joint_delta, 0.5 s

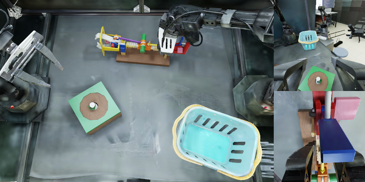R joints -30 17 9 3 59 154, 203 -82 72, 0 8 -100, -100 8 0, 19. L joints 62 -52 55 106 -91 -85, -17 241 302, -48 -84 -26, -86 51 -2, 52. Camera -248 -5 862, 32 2 -95, 2 -100 -2

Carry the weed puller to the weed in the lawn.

R497469497505516493481 L500521499494504499501
